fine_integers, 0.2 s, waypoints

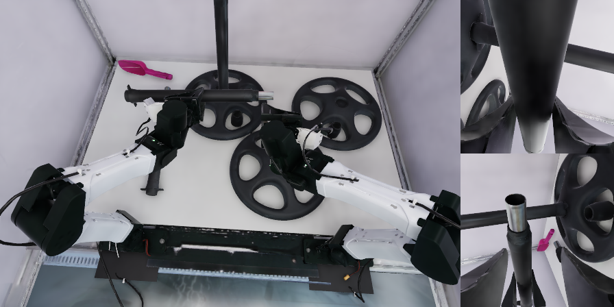R 323 -73 231, 96 -5 -29, -29 -11 -95, 57. L 392 129 220, 97 -3 -23, 24 7 97, 37. Camera -107 9 825, 46 2 -89, 6 -100 0
32350,-7284,23077,-14990,13974,-11647,5717,39171,12897,22040,13374,13955,10152,3691

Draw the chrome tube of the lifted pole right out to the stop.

32638,-7388,24251,-14495,14140,-11751,5730,39166,12902,22017,13384,13962,10154,0
